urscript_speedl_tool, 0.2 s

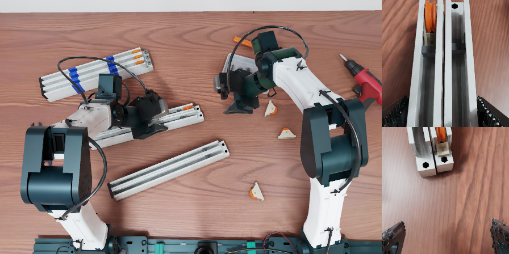R 69 834 384, -62 78 -3, -8 -3 100, 71. L -118 861 336, 69 70 18, 26 0 -97, 48. Camera 900, -4 94 34, 100 4 0

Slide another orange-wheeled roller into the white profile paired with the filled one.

speedl(in_tool([-0.070, -0.003, -0.063, -0.25, 0.19, 0.28]), a=5) # right
rq_move(65) # right
speedl(in_tool([0.000, 0.000, 0.000, 0.00, 0.00, 0.00]), a=5) # left
rq_move(131) # left
